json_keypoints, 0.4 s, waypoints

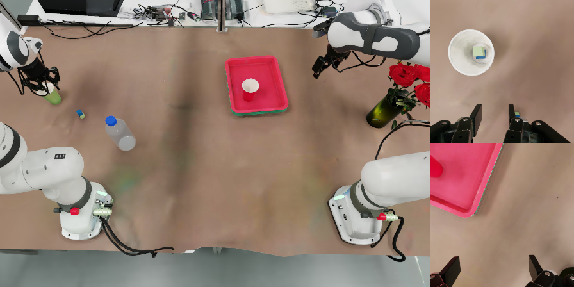R 443 -396 261, 0 0 -100, 52 -85 0, 88. L 438 727 145, -1 0 -100, 56 -83 -1, 38. Camera -239 5 1034, 43 2 -90, 2 -100 -1
{"right": {"points": [442.4, -396.2, 381.5, 414.5, -349.9, 261.6, 470.7, -441.7, 261.3]}, "left": {"points": [439.6, 727.1, 265.0, 454.3, 703.0, 144.8, 421.9, 751.1, 145.2]}}

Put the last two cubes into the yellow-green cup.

{"right": {"points": [442.4, -396.2, 381.2, 414.5, -350.0, 261.4, 470.6, -441.7, 261.1]}, "left": {"points": [402.1, 666.9, 259.3, 420.5, 641.4, 139.4, 385.0, 692.0, 139.1]}}
